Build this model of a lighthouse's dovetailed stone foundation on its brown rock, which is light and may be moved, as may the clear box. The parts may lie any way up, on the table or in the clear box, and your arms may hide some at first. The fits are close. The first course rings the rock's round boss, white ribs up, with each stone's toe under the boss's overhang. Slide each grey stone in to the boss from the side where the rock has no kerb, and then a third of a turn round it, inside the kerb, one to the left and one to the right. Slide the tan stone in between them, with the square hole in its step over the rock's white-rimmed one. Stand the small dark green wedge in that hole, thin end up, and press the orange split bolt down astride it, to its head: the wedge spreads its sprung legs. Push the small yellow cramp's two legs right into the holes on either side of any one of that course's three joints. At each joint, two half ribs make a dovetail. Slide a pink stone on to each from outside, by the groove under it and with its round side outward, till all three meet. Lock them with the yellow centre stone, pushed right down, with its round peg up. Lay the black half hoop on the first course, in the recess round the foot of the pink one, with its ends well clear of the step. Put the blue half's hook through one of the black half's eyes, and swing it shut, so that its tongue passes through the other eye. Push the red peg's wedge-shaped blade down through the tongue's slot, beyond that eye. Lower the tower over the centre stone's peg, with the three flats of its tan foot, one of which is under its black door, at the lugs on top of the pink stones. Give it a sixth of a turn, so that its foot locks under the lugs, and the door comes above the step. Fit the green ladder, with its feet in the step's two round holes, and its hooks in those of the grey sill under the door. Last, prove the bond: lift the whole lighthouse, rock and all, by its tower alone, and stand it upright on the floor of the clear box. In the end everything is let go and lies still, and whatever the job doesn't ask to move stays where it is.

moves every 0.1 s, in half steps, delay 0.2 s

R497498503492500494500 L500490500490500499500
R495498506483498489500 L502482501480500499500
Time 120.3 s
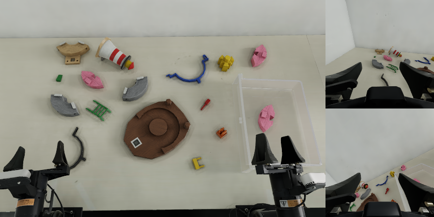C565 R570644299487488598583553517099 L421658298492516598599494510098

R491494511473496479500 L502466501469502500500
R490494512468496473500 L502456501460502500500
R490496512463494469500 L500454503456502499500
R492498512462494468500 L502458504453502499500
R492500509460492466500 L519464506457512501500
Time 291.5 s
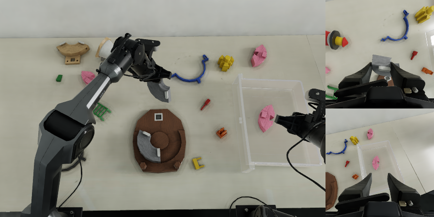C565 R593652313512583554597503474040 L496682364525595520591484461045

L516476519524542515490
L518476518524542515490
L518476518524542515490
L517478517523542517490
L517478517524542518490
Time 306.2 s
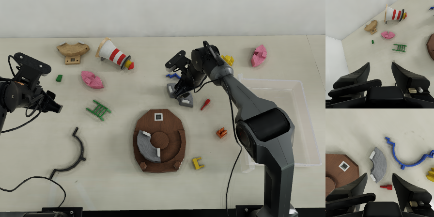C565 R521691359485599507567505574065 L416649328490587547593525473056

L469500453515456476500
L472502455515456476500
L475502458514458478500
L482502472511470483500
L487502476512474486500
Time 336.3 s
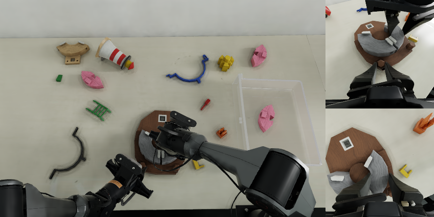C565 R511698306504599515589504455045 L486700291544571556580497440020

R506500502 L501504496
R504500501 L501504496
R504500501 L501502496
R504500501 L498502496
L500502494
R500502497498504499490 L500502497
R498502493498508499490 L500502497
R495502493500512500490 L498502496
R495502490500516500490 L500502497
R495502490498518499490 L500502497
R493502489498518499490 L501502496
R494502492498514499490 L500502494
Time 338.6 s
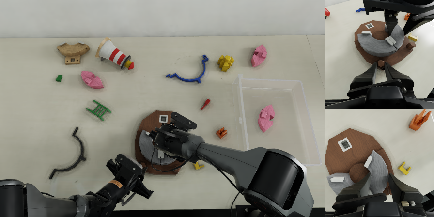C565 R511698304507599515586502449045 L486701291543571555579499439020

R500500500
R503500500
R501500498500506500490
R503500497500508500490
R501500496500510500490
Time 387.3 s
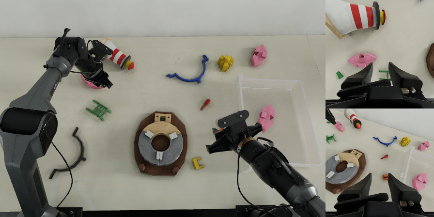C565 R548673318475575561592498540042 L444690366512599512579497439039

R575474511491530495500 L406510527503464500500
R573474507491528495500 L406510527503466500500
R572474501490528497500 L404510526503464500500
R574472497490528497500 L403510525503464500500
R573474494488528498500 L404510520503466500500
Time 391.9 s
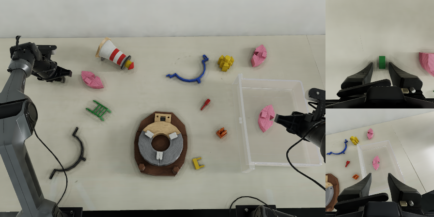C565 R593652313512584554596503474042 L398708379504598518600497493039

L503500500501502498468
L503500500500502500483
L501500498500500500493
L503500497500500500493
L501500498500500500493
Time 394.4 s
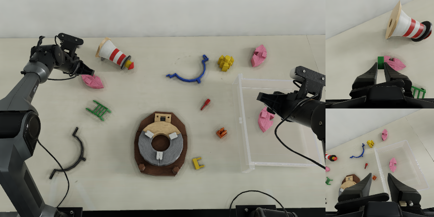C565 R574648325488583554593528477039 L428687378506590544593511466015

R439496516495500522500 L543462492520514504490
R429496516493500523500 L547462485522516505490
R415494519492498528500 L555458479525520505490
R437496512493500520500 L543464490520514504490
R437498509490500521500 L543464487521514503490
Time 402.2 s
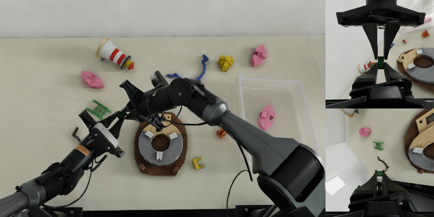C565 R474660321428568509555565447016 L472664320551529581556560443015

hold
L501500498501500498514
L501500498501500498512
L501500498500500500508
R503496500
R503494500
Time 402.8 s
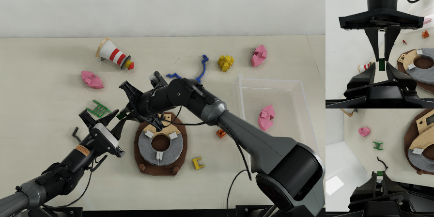C565 R474661321428569508556565449016 L472663320552528581556560443026

R503494500
R503494500
R501494498
R501496498 L490500487
L484496473
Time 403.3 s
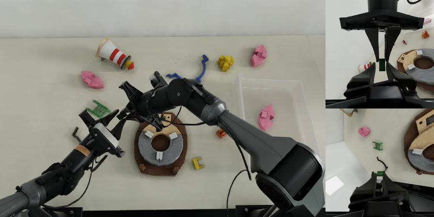C565 R474661321428569509556565448016 L472663320551528581556560443026

L477494465
L477498462
L474498459
L472498455
R513488500 L471498454
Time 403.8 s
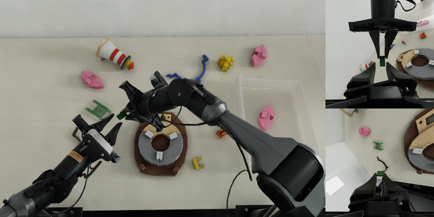C565 R474661320428569509556565448016 L469660314551527581557560444026

R527474499 L471500454
R537464497 L483482470500500500500
R542464497 L495466485501500498500
R539476497498500496490 L509446508507498495500
R535486499498498493490 L519428524512498492500
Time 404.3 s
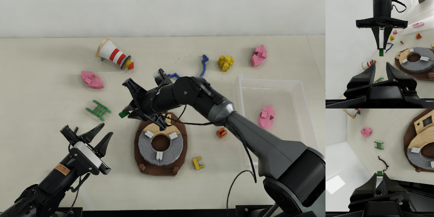C565 R478655320427568510555566448016 L464656306552527581557560444026

R533494499499498492490 L523420535515498492500
R526496501501498493490 L518438528512498495500
R525508505505496488490 L515442531512496495500
R526524509506492481490 L515438534514496493500
R529534512508490475490 L519426540515496492500
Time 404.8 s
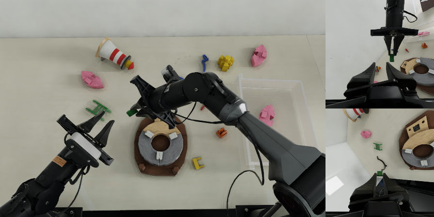C565 R483653320430570510558564450016 L468642311552517584561562450026

R522528511507492480490 L514442530512496492500
R522532514507490480490 L510440532514494493500
R524538515508490478490 L507434535515494492500
R525544516509488474490 L509422539518494492500
R521536513508490478490 L505440531514494493500
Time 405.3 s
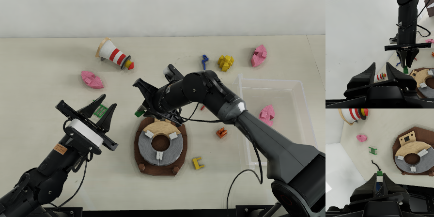C565 R488658322439579510568559456016 L471628317551506586565562457026

R522536514508488475490 L501438530515494492500
R524536515508486475490 L498434533516492493500
R525540516509486474490 L497418537519490490500
R521534513508488478490 L497436529515492492500
R521532515508488478490 L492438528516492493500
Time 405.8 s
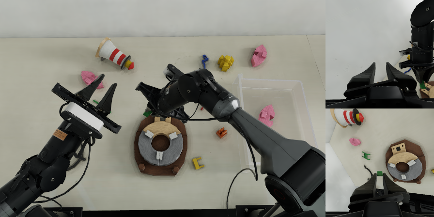C565 R493665325452587512580549465016 L473612324548492588571562467026

R524536518509486474490 L488434529518490492500
R527540521509486471490 L487420531522490490500
R521532515507488477490 L489438525518492492500
R523530517507488477490 L485436521519492493500
R526530519508486475490 L482432521519492493500
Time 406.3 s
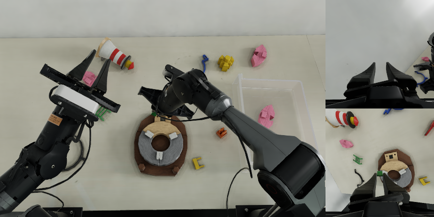C565 R498671328464592515588539473016 L471599328542479588576561477026

R529534522511484472490 L478420523523490491500
R523528517508488478490 L482438518519492493500
R521528518508488475490 L479438516521494494500
R523530522509488474490 L476434513522492495500
R528536526509486471490 L471422512526492494500
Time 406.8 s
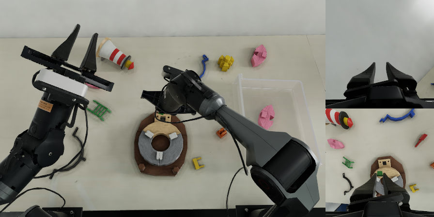C565 R502676332477596519595526483016 L466584332536464586581558491026

R523526519507490477490 L478440510521494494500
R521526518507488480490 L475440508524494497500
R521526518507488480490 L471436507527494499500
R522530521508486478490 L468426504531494500500
R511540515507490480490 L467428501533500507500
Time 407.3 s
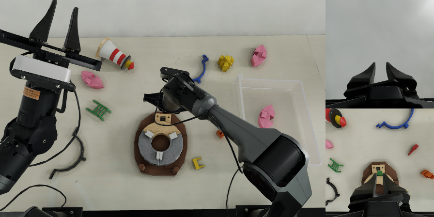C565 R506681336488597522598515490016 L461571333530450581583556503026

R500546506506492484490 L469436502534502516500
R484548494503494490490 L487484518520512525500
R475546486500498494490 L504526532505518531500
R472540487 L513566543488522529500
R475534486 L515582547478520526500
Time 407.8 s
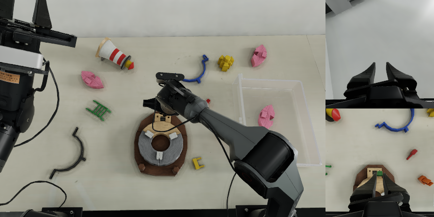C565 R504688335495597525600506496016 L455563335540441570576564512026

R479530490 L514586546475518520500
R488520495 L512594544470516517500
R494514500 L509600545467514514500
R500510503 L506602542466514513500
R503508503 L506604539465512510500
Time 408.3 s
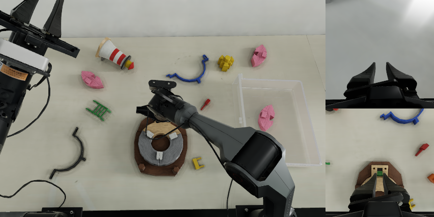C565 R500692333495597524600506496016 L457577341553456572567574495026

R503508503 L503606537464512509500
R503508503 L503606534464512509500
R503508503 L501606530464512506500
R502504501 L502606525462510504500
L500606524462510504500
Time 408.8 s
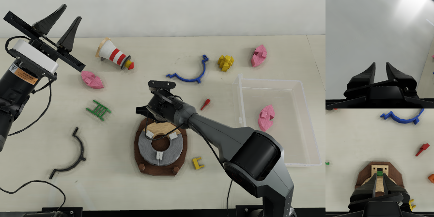C565 R501693333496597525600505496016 L457595346562476575561575474026

L500608521462508504500
L501610517462508504500
L501608514462508504500
L499608510462508502500
L500608506462508502500
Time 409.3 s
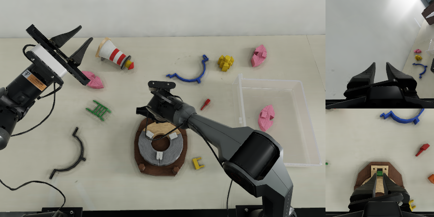C565 R501693333496597525600505496016 L458613348566496575556568454026

L500606503462508502500
L501606498462508502500
L501606493459508502500
L502606491460508500500
L503606487462506502500
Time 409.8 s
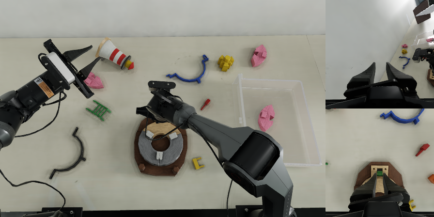C565 R501693333496597525600505496016 L459632348570514570552557436026

L504606483462506502500
L504604480461506503500
L507604477461508503500
L506606474461508503500
L506606471461506503500
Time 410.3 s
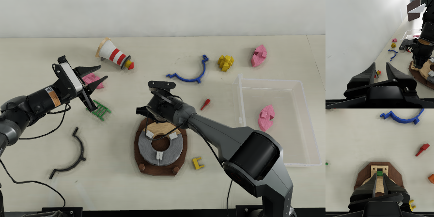C565 R501693333496597525600505496016 L460649344573531561548541422026

L506604465461506503500
L507602461462508504500
L508602460461508506500
L505576470471506504500
L506574465472506505500
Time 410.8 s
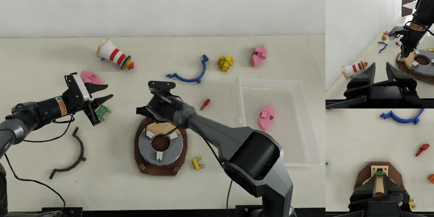C565 R501693333496597525600505496016 L462668337575546547542522412026

L507580461471506507500
L509592452466508505500
L505576460472506505500
L505574457474508506500
L506580453474510509500
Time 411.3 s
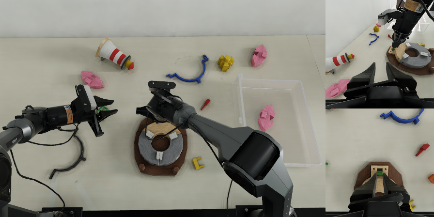C565 R501693333496597525600505496016 L463680331575555536538509408026

L506580453474512509500
L513570461481510510500
L519558472488510508500
L530544481492506506500
L532532488495502503500
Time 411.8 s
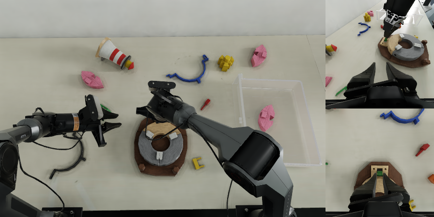C565 R501693333496597525600505496016 L466691324575562524531500405026

L531522492
L519518493
L515518492
L512518492
L514518493
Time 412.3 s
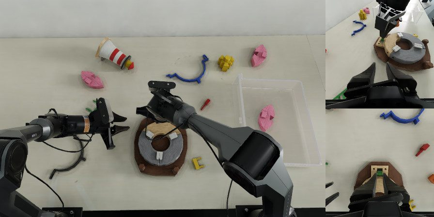C565 R501693333496597525600505496016 L472693324574563523530500404026

L514518493
L514518493
L514518493
L507516495
L501514496
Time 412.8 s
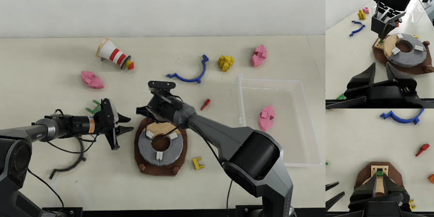C565 R501693333496597525600505496016 L475694324574563523530500404026

L498514496
L498514496
L498514496
L497514495
L498510496
L498506496
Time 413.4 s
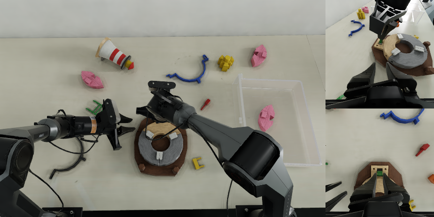C565 R501693333496597525600505496016 L476695324574563523530499405026

L498504496
L500504497
hold
hold
hold
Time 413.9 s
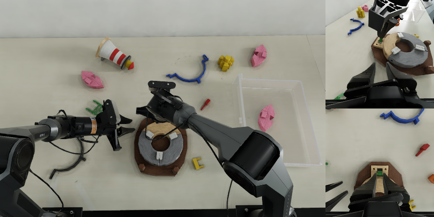C565 R501693333496597525600505496016 L476696323574564522530499405026

hold
R500502503501500498490
R500504503501498496490
R500504503
hold
R501506498
R501510498
R501514498
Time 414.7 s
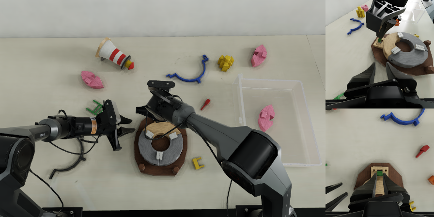C565 R501693334497597526600504496016 L476696323574564522530499405026

R501516498
R501514498
R501512498
R501508498
R501508498
R500508497
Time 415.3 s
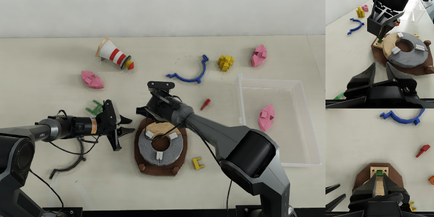C565 R501695334498597525600503496016 L476696323574564522530499405026

R501508498
R501506498
hold
hold
hold
hold
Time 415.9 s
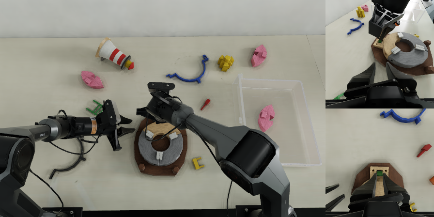C565 R501696334498597525600503497016 L476696323574564522530499405026

R500502500500500503490
R500502500500500506490
hold
R497496500
R499498502
R499504502
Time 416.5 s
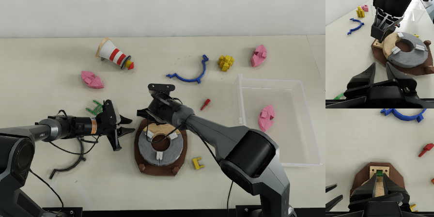C565 R501697334497597525600504497016 L476696323574564522530499405026

R497508503
R499510504
R500512503
R502516501
R503512503
